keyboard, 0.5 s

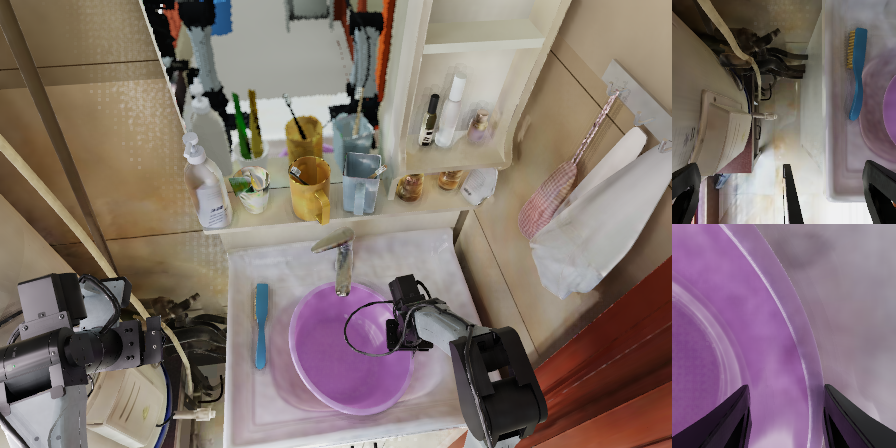R 169 966 392, 0 98 19, 100 0 0, 44. L -334 649 263, -5 88 47, 99 -2 15, 98. Camera 958, 0 79 61, 100 0 0

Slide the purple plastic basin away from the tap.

R> x1
